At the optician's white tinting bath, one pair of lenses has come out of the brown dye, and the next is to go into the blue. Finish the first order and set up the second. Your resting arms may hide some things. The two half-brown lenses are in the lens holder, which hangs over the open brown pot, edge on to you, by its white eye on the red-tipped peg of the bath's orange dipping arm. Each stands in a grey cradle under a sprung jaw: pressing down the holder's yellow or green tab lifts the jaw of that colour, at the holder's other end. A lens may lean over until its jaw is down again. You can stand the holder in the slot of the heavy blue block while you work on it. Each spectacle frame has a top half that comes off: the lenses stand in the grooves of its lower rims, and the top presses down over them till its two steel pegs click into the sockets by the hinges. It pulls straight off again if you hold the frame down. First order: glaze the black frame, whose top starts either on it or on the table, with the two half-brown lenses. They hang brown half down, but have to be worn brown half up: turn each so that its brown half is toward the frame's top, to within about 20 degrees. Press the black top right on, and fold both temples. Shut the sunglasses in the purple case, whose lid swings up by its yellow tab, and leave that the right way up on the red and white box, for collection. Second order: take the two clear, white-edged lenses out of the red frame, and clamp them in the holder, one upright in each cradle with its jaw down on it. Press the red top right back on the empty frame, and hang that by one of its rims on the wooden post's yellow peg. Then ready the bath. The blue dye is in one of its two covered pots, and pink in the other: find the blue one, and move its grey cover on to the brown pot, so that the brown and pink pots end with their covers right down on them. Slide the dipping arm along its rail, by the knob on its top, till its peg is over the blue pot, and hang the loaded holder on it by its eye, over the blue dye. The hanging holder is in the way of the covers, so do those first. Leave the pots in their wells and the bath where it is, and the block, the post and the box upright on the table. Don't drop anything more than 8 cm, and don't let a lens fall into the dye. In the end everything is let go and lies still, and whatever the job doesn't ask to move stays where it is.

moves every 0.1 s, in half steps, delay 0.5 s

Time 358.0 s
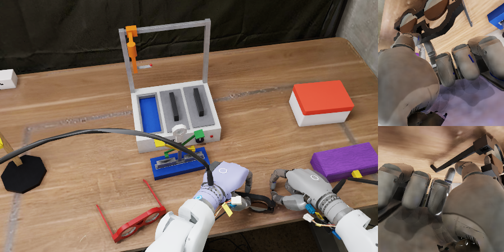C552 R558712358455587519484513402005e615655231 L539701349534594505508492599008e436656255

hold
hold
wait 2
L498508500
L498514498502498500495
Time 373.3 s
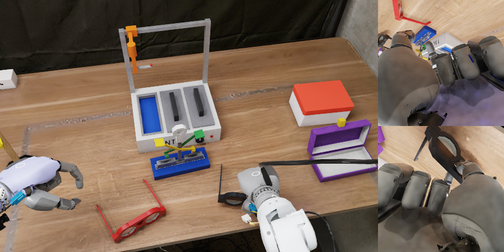C552 R539703349518598507483510402009e600665246 L440673337542591502497499600024e407619215

R486460477495496536495 L514498503500498490505
R479446465491494553495 L527496506500494482505
R485432466492496558495 L556496507502488462514e524550484
R488434467492496560495 L582492511505482446513e535570477
R487442473490496559495 L596494512505480438518
R490450480491496555495 L600492512505480438514
R487458493490496557495 L602492513505480436519
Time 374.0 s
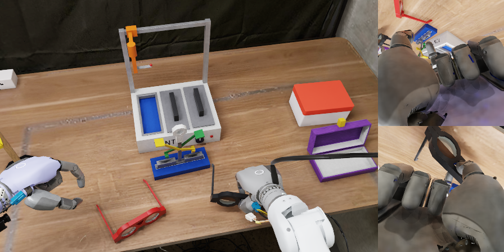C552 R534697346497600504485504401009e604663243 L442672338546589503496499600027e408620215

R484466501490496557495 L604492511505480436514
R482480517488498557495 L604492511505482436518
R473486521488496559495 L604488511505482436514
R468492534488496559495 L602488513505480436518
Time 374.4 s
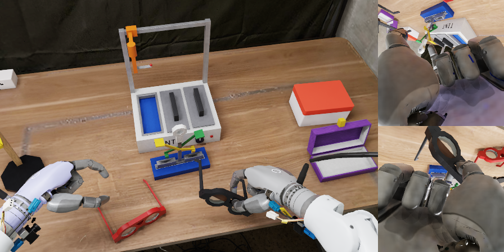C552 R527683339453588496493491401009e612657233 L456671340574566513482500598048e415632211

R463494541489494561495 L600490512505482438513
R459494542489494561495 L576494510503488454510
R455496540488494559495 L552494507502492470506
R463500529491494543495e464522558 L523494507501496486500
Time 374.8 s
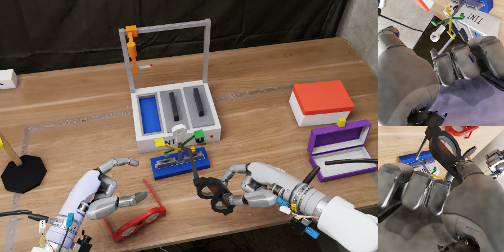C552 R520674339420558487503483402009e609657229 L476669343592527528469507595073e430648208

R472502519494496527495e477514544 L512498502
R486500507498498512495
R494500501
hold
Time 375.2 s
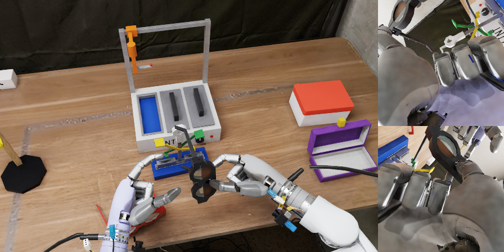C552 R513671346403517481516480403009e600663237 L492667344592492539463517591091e448659208

hold
hold
hold
hold
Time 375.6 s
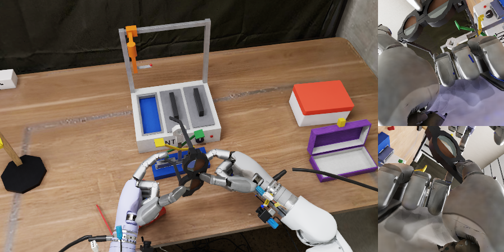C552 R509671349402500479521480404009e594666245 L494667345591488540463519591092e451660208

L510472512497506516500
L519444526493514533500
L520416531495518544500
L522414531495518544500
L536446524499510526500
L549480520504504509500
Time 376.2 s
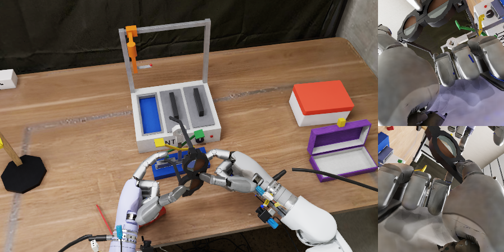C552 R509671349402500478521480404009e594666245 L495667346592492539463520591092e448659209

L535534501
L509560488
L495564476
L498556469
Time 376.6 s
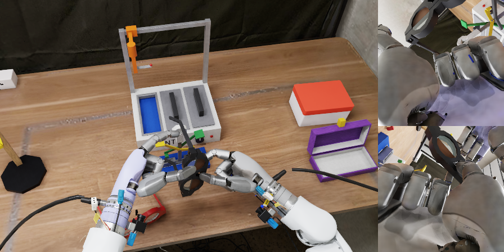C552 R509671349402500478521480404009e594666245 L500653352594518529469514594092e439656213

L504542460
L507538455
L513528449
L513520446
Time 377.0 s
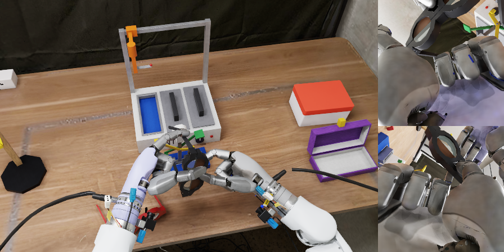C552 R509671349402500478521480404009e594666245 L504660351594518528470513594092e439657215

L507512475
L496508507
L470498508
L449488491
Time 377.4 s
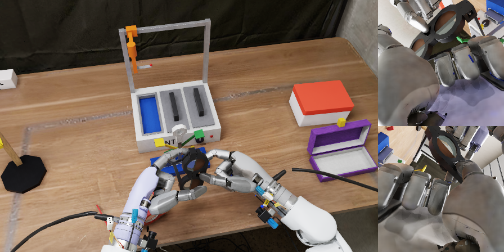C552 R509671349402500478521480404009e594666245 L505668343594518528469514594092e440656209

L455514493488500508500
L473538501477500514500
L476570509457504522500
L469594514443506529500
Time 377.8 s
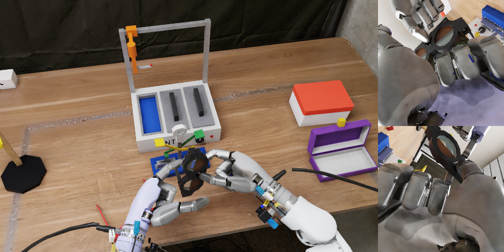C552 R509671349402500478521480404009e594666245 L504669341595518527470514594092e439654206

L468570516456506526500
L480538516472504519500e465490552
L512520519486502509500
L547506520
